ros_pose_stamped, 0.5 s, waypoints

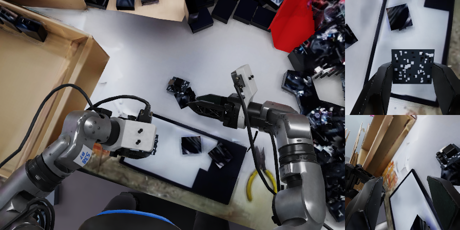R 305 -55 95, 19 94 -29, 45 -34 -82, 49. L 213 40 73, -4 -61 -79, -100 8 -1, 40. Camera 129 -21 888, 18 2 -98, 10 -99 0
right_pose: {position: {x: 0.3045, y: -0.0550, z: 0.0954}, orientation: {x: -0.791, y: -0.136, z: -0.215, w: 0.556}}
right_gripper: {position: 0.0486}
left_pose: {position: {x: 0.2130, y: 0.0397, z: 0.0730}, orientation: {x: 0.639, y: -0.698, z: 0.224, w: 0.234}}
left_gripper: {position: 0.0396}

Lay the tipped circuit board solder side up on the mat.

right_pose: {position: {x: 0.3185, y: -0.0539, z: 0.0835}, orientation: {x: -0.822, y: -0.236, z: -0.242, w: 0.459}}
right_gripper: {position: 0.0489}
left_pose: {position: {x: 0.2022, y: 0.0528, z: 0.0474}, orientation: {x: 0.654, y: -0.731, z: 0.131, w: 0.143}}
left_gripper: {position: 0.0333}
